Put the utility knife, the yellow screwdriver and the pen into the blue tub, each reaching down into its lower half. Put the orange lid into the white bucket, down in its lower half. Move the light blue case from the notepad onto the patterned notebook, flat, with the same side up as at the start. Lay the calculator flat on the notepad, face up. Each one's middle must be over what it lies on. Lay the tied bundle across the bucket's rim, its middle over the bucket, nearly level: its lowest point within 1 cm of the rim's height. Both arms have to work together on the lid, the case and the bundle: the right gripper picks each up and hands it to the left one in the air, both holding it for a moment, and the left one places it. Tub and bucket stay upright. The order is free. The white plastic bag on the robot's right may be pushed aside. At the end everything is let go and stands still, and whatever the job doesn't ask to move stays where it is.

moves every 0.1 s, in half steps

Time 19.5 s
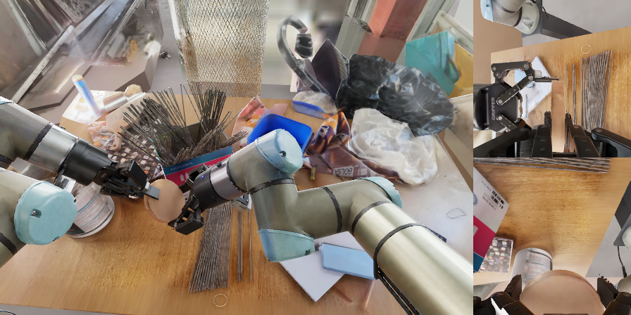C551 R465633319430571506492500400087 L457620319570571495429571505016

hold
hold
hold
R526506499
R552512497
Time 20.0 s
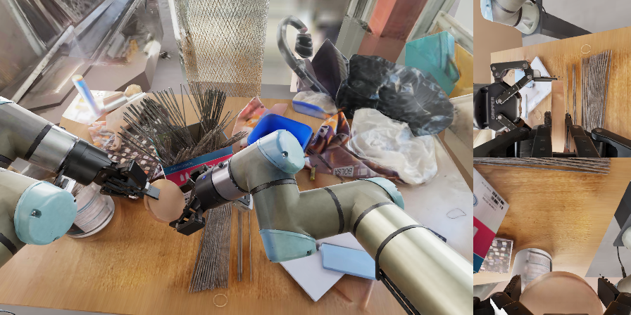C551 R467634318429571506493500400088 L457620319570571495429571505016

R597518509498516500460 L480482501
R621516518496530498460 L460466502
R642512530494546496460 L416456508501500510490
R644510536494550496462 L388460512501500520490
R647512544494556496478 L361478517504500532490
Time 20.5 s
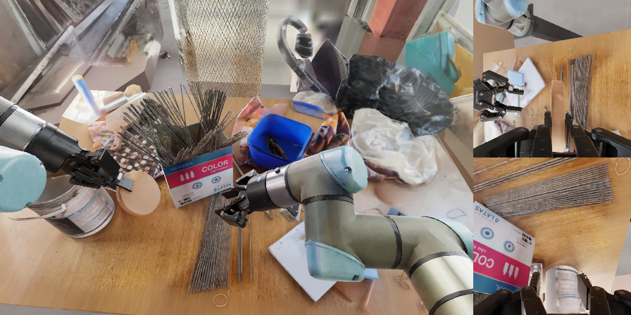C551 R492636323434572520469498405048 L444614320566575495425566505016

R647512544494556496487 L355494518504498536490
R643520548494558494500 L351506528502498540490
R641528551494558496500 L354504536502500540490
R635540559494558496500 L358506550502500540490
R633544561492558496500 L361506557504500540490
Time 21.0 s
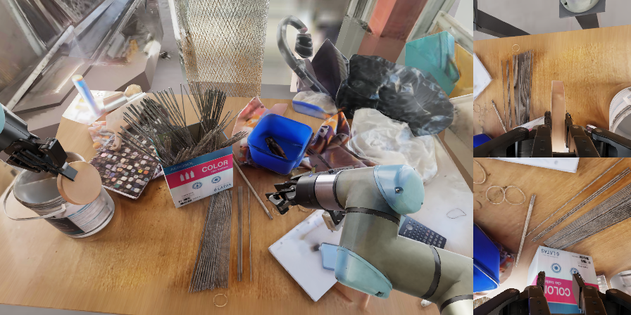C551 R528642336453575546427496432035 L408614329537593497407537507016

R626556567492558496500 L367506569502500540490
R624562568492558496500 L370506573502500542490
R618570572494558496500 L380506577502500540490
R616572572494558496500 L386506576504500536490
R610576574494556496500 L411504561501500528490
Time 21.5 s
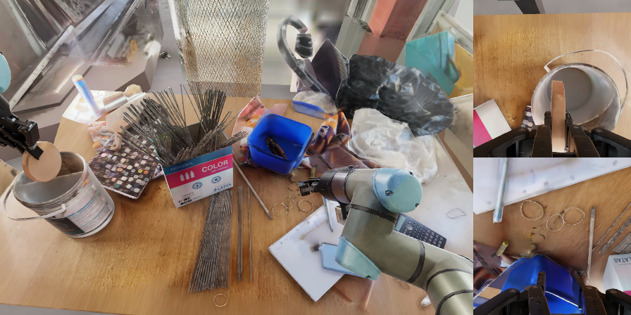C551 R555657352480579558404496473035 L380615346507600499401507507016

R610578574492554496500 L430502546501500522490
R593582585494548496500 L465500522501500512490
R579588592494542498500 L485500511
R549590598496526498500
R531588598498516500500
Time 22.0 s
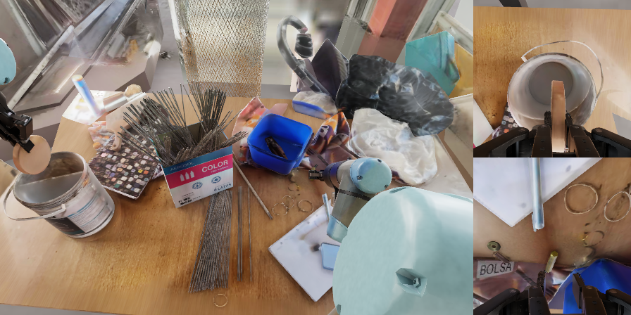C551 R573674371500582558400497504035 L374615350499600500400499507016

R510572580500506500500
R503558562
R500528530
R501514514
hold
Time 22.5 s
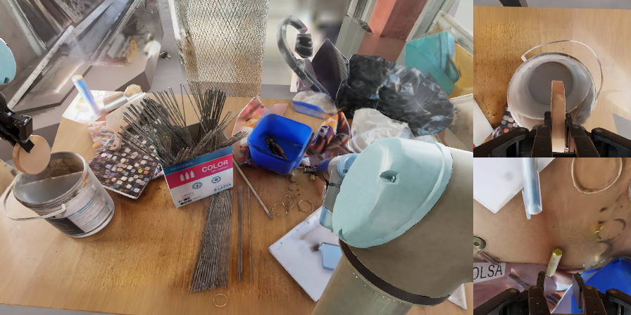C551 R574685383501581558400497506035 L373615350499600500400499507016

hold
L506526500
L512552501
L512594499
L506616500
L502638498
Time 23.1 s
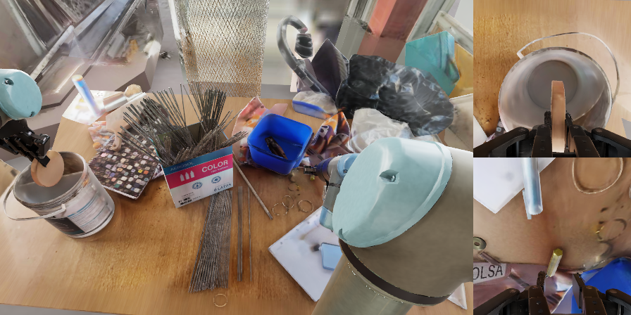C551 R574685383501582558400497506035 L375633350499600500400499507016

L502642500
L502642500
L502640500
L502614500
L502592500
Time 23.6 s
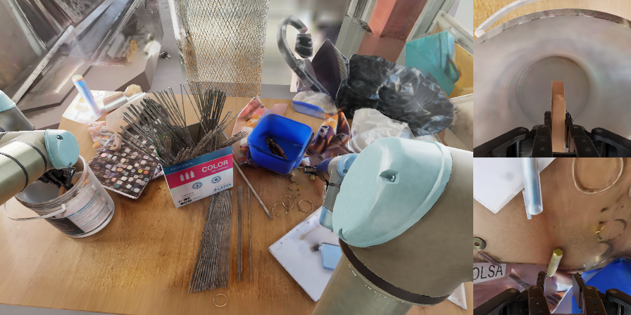C551 R574685383501582558400497506035 L375663350499600500400499507016

L502562500
L500550498
L500534500
L500528500
L502522500
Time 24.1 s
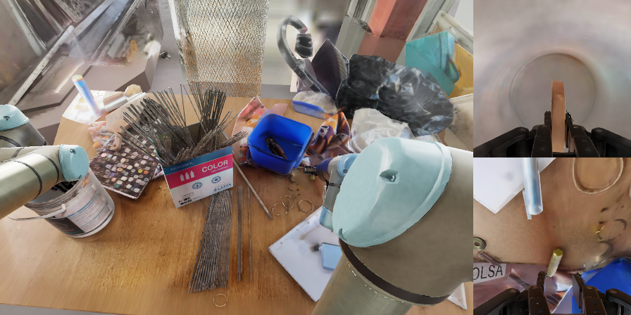C551 R574685383501582558400497506035 L375673350499600500400499507016

L502518498
L502516498
L502514498
L502512500
L500510500
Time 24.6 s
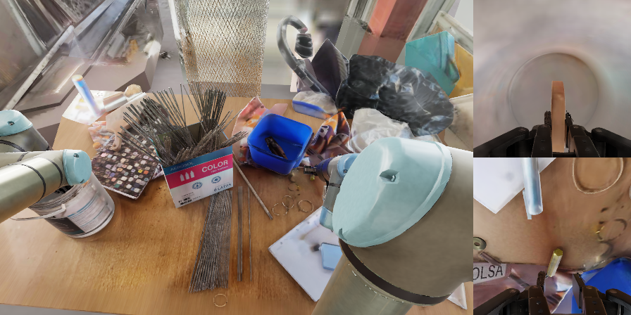C551 R574685383501582558400497507035 L375676350499600500400499507016

L500506500500500500520
L500504500500500500520
L502502500500500500520
L502500500500500500513
L502500498
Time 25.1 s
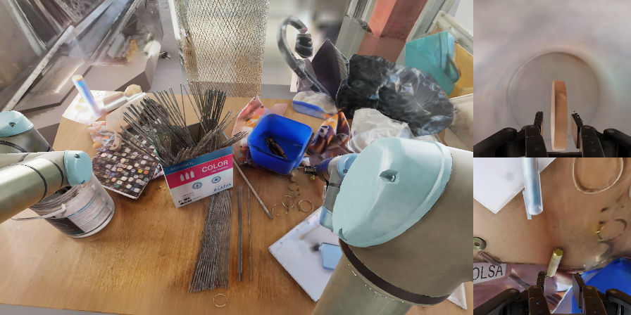C551 R574685383501582558400497507035 L375677350499600500400499507035

hold
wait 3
R501516510 L500474500
R503534520 L500448500
R503540524 L500402502
R501534520 L500380502
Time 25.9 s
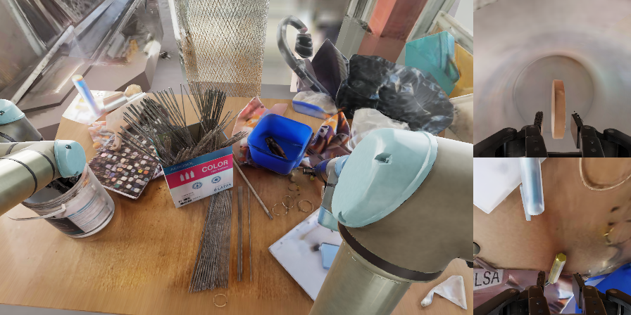C551 R575690386501582558400497507035 L375665350500600500400500507035

R499524514 L500358502
R499522510 L500356500
R498516506 L500360500
R498514506 L500368500
R498512506 L500396502
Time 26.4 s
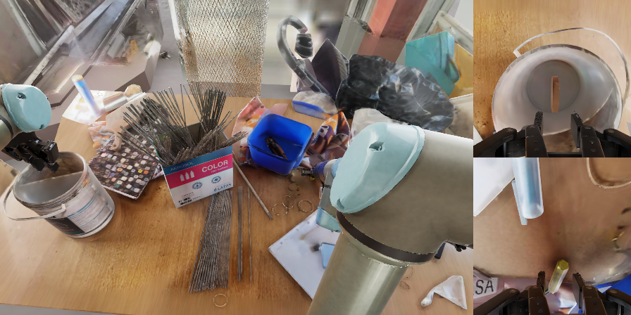C551 R575695388501582558400497507035 L375634350500600500400500507035

R498510506 L500420502
R498508504 L500460500
R498506504 L498482500
R498506502500500500466
R498502502500500500466
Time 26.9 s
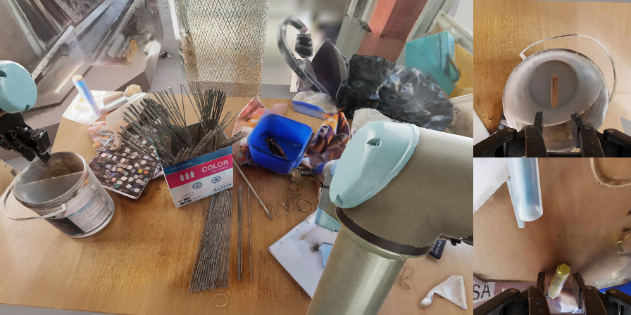C551 R575697389501582558400497507027 L375626350500600500400500507035

R498500500500500500466
R500498500500500500481
R498500500500500500493
R498500500500500500493
R504474492500500500493
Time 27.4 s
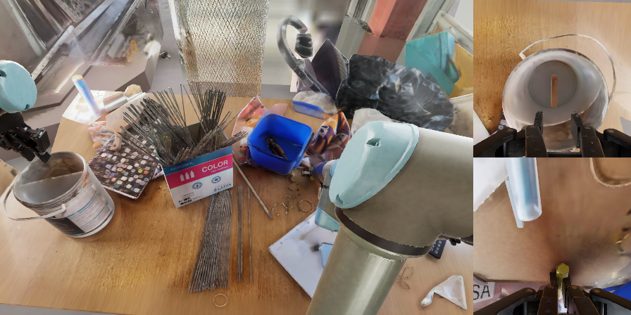C551 R575697389501582558400497507008 L375626350500600500400500507035

R509450483
R515404475498498498493
R515380475496496498493
R509356485494492498493
R506352500490488499493
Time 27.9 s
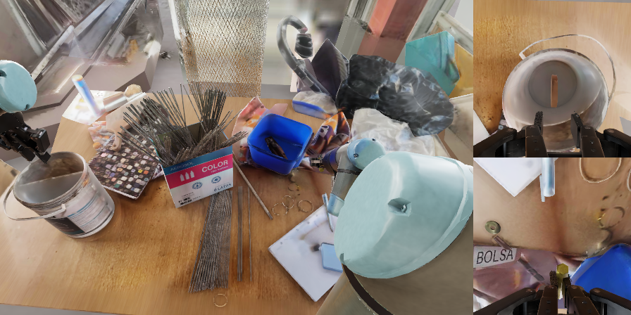C551 R577673384500584554400498504008 L375626350500600500400500507035

R483358527484484497493
R466370544480480495493
R430418576478478495493
R413456593478476495493
R395494606478476495493
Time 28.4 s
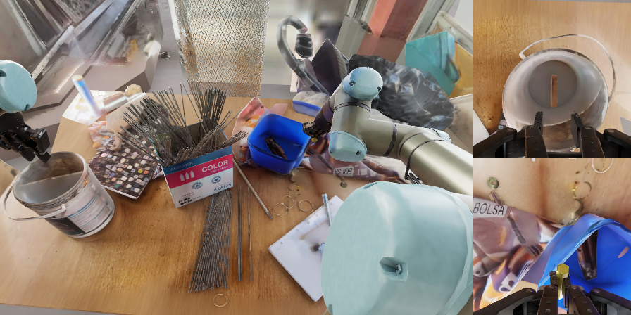C551 R567652396496591541401500489008 L375626350500600500400499507035

R397500604478476495493
R405532595480480495493
R414558587480482497493
R447602553488490499493
R475626525494494500493
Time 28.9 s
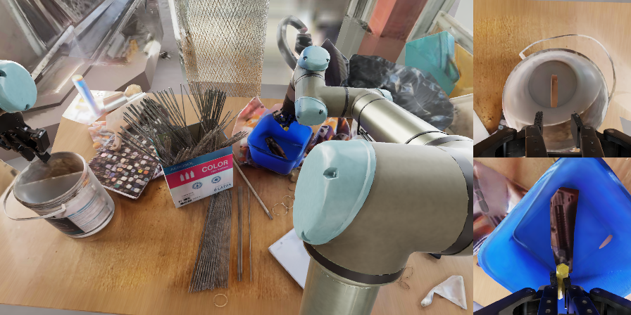C551 R546664417493597525403500474008 L375626350499600500400499507035

R498622502
R498600500
R500568500
R500554500
R500536500
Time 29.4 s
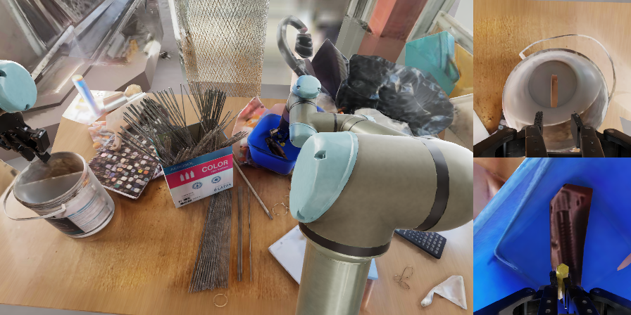C551 R546683418493597525404500473008 L375626350499600500400499507035

R500530500
R500522500
R500520500
R500516500
R500516500
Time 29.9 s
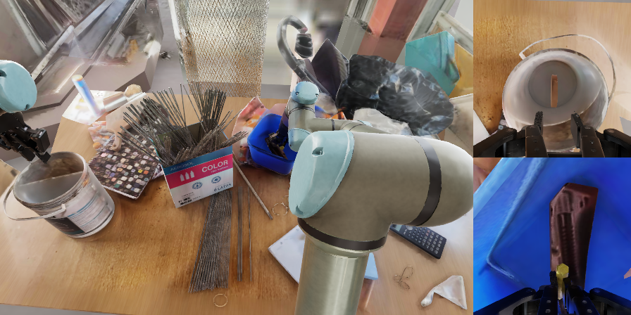C551 R546687418493597525404500473008 L375626350499600500400499507035

R500514500
R500512498
R500510498500500500521
R500508498500500500521
R500506498500500500521
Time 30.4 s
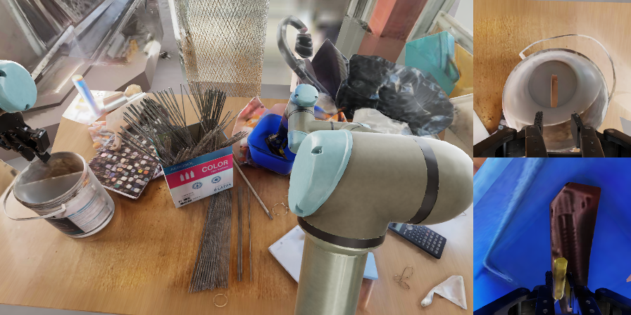C551 R546689418493597525404500473018 L375626350499600500400499507035

R500502500500500500511
hold
hold
hold
R500476500
R500452500
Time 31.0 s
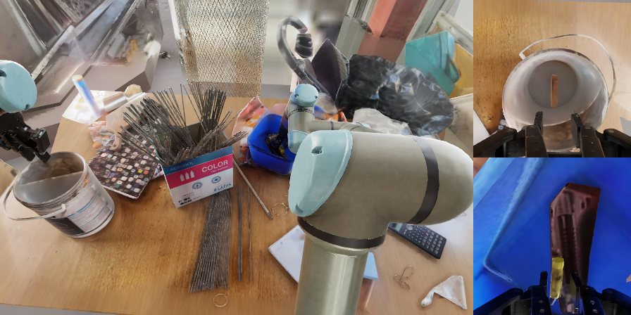C551 R546688417493597525404500473029 L375626350499600500400499507035

R500406500
R500382502
R504362492
R507364482500502500500
R523396439494508498500
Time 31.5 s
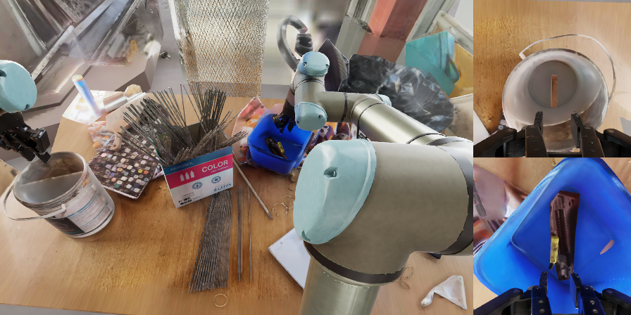C551 R547662415493597524403500474029 L375626350499600500400499507035

R539434404490512499500
R549476373488514499500
R551492371490514499500
R553510371488514499506
R557518373488514499506
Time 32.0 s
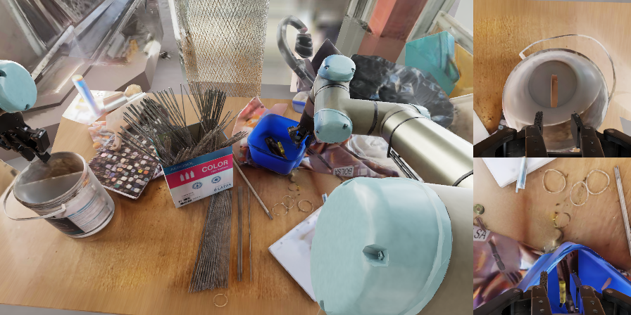C551 R557657390496599517401499484029 L375626350499600500400499507035

R562536379488514499506
R562548385488516497500
R565566396488516497500
R563576405488516499500
R558582417490512499500
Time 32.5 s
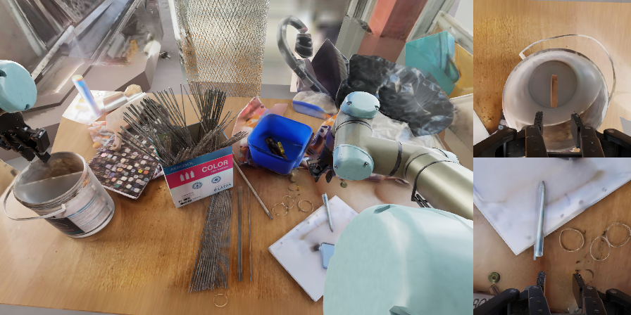C551 R572672362499600505400499497035 L375626350499600500400499507035

R550582425490512499500
R537568446492510498500
R528556460492508500500
R515530481
R508512492
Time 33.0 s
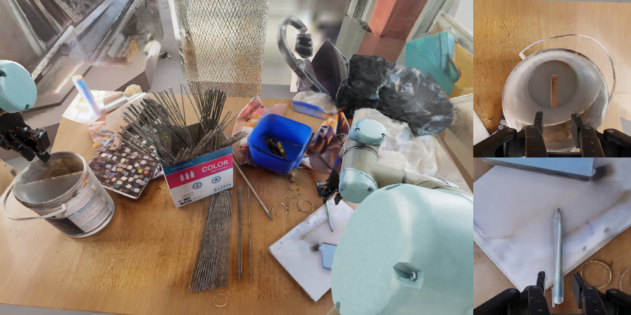C551 R579684352500600500400500503035 L375626350499600500400499507035

hold
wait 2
R499508484
R496516470500498500500
R497522472
R499522484
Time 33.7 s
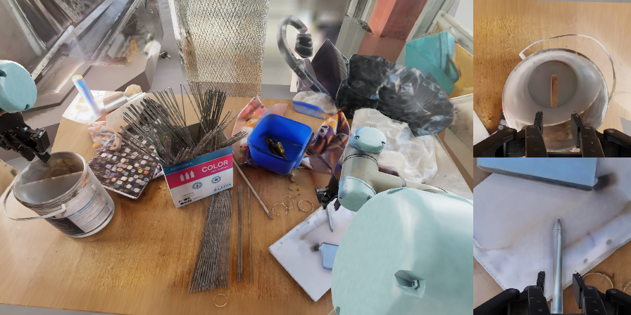C551 R579687348500600500400500502035 L375626350499600500400499507035

R500522494
R500522496
R500518500
R500516500
R500512500
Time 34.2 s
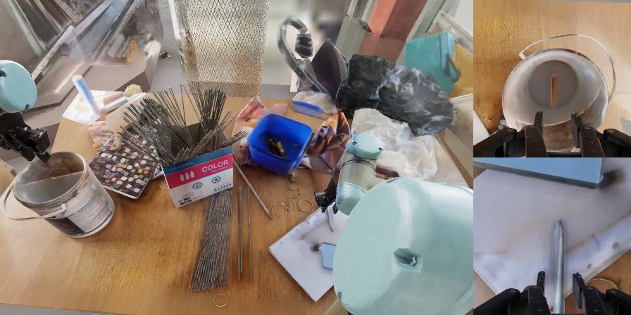C551 R579692348500600500400500502035 L375626350499600500400499507035

R500512498
R500510500
R500510500
R500506500500500500466
R500502500502500498466
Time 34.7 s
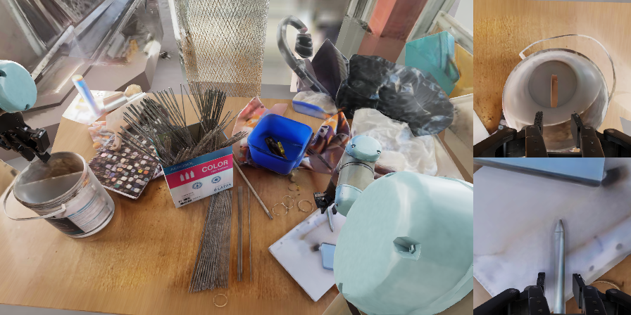C551 R579694348500600500400500502035 L375626350499600500400499507035

R500500500500500500466
R500500500500500500481
R498498500500500500488
R500500500502500500488
R500500500500500500488
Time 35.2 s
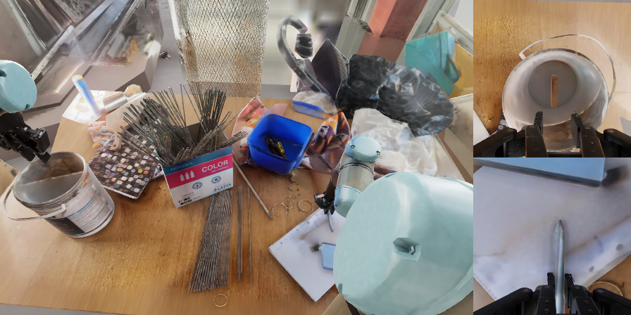C551 R579694347500600500400500502014 L375626350499600500400499507035

hold
hold
hold
hold
R500476500
R500450500
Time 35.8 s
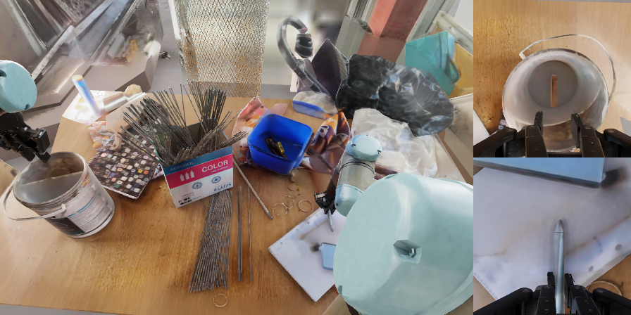C551 R579691347500600500400500502014 L375626350499600500400499507035

R495406510
R487386521502498500490
R471380552502492500490
R458392574500488500490
R445412597500486500490
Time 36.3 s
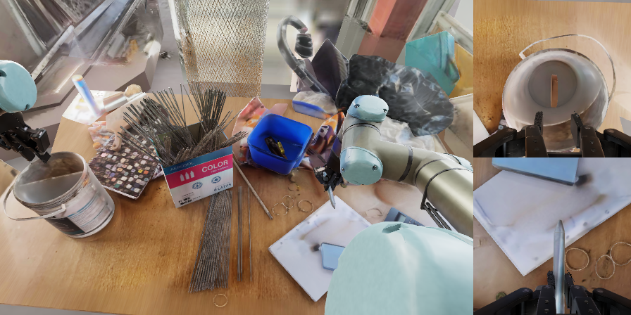C551 R573667358500600500400500497014 L375626350499600500400499507035

R439428603500486500490
R432448612500484500490
R426460616500484500490
R424478618500484500490
R424488618500486500490
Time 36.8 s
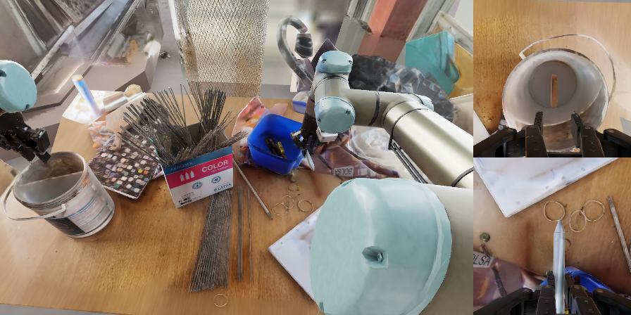C551 R559657381500600501401500486014 L375626350499600500400499507035

R422496618498486500490
R420498618498486500490
R428526610500486500490
R433552602500488500490
R459592562500492500490
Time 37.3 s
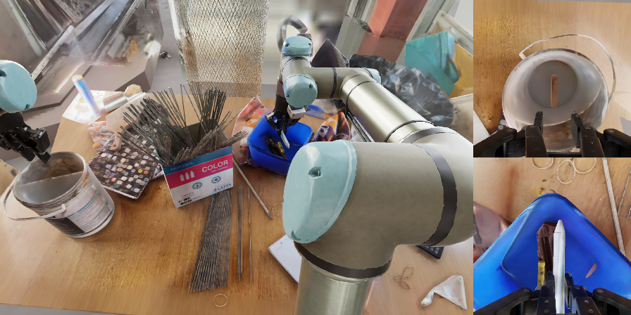C551 R541662409500600500403500475014 L375626350499600500400499507035

R480612529
R498608502
R500586500
R500560500
R500546498
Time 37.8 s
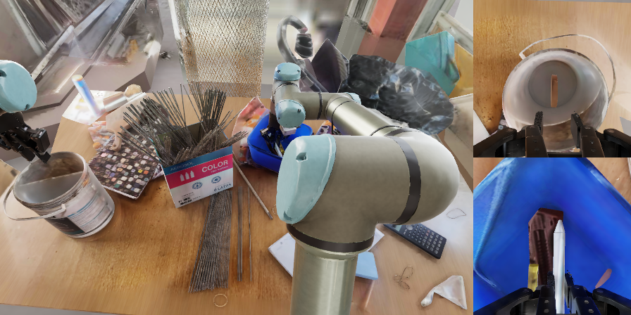C551 R539682411500600500404500474014 L375626350499600500400499507035

R500532500
R500526500
R500522500
R500520500
R500518498
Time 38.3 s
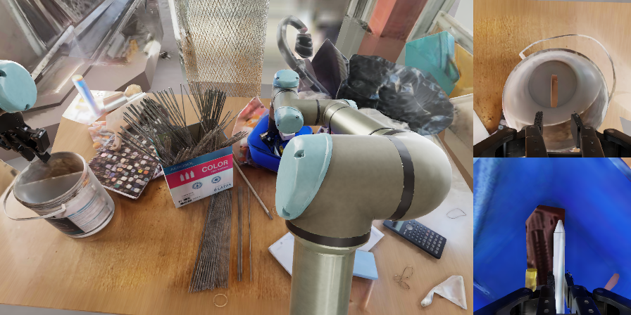C551 R539687411500600500404500474014 L375626350499600500400499507035

R500514500
R500512500
R500512500
R500508500500500500516
R500504498500500500516
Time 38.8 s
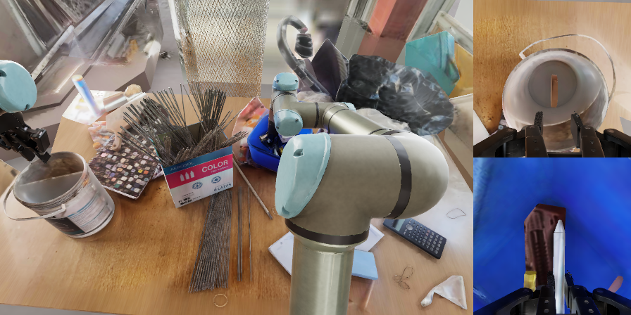C551 R539690411500600500404500474017 L375626350499600500400499507035

R500502500500500500516
R500502500500500500509
hold
hold
R500472500
R500444500
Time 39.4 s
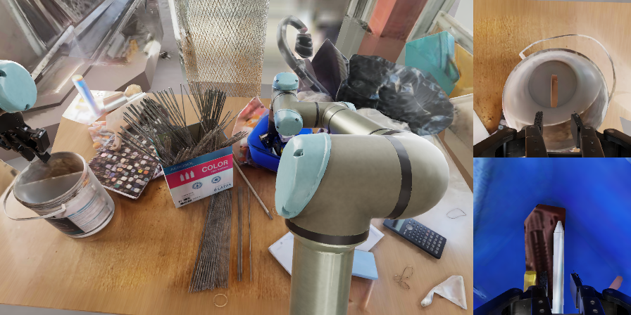C551 R539688411500600500404500474030 L375626350499600500400499507035

R502396500
R502370500
R509354483500494500500
R518360467500490500500
R542406422500478500500
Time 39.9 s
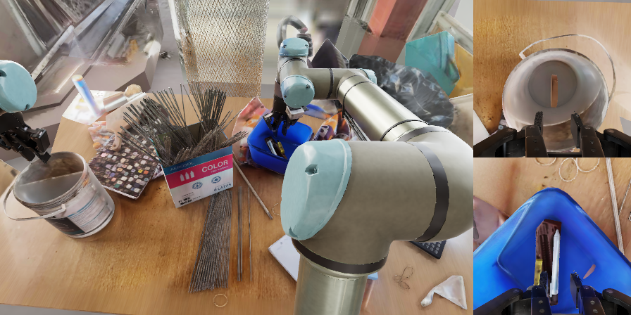C551 R541660407500600500405500469030 L375626350499600500400499507035

R558452391500470500500
R569492364500462500500
R567500366502462500500
R565512364502462500540
R565518364502462500540
